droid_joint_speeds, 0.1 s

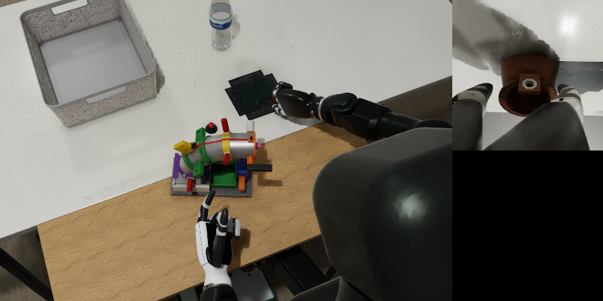R joints -62 -39 80 39 -99 -4 -14, 634 -246 29, 74 -5 -67, 3 100 -4, 70, tips -18 27 218, -12 110 212, -21 60 145, -42 70 137, -64 81 133. L joints 5 5 -29 -34 -45 8 30, 345 54 206, 60 -32 73, 77 1 -63, 79, tips 21 64 187, 14 161 182, 26 99 132, 45 106 120, 66 117 112. Camera -4 184 1107, 44 -18 -88, -38 -93 0

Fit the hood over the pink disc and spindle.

[-0.01, 0.00, 0.00, 0.03, 0.00, -0.01, -0.03, 0.24, 0.000, 0.000, 0.000, 0.000, 0.000, 0.000, 0.000, 0.000, 0.000, 0.000, 0.000, 0.000, 0.000, 0.000, 0.000, 0.00, 0.00, 0.00, 0.00, 0.00, 0.00, 0.00, 0.18, 0.000, 0.000, 0.000, 0.000, 0.000, 0.000, 0.000, 0.000, 0.000, 0.000, 0.000, 0.000, 0.000, 0.000, 0.000]
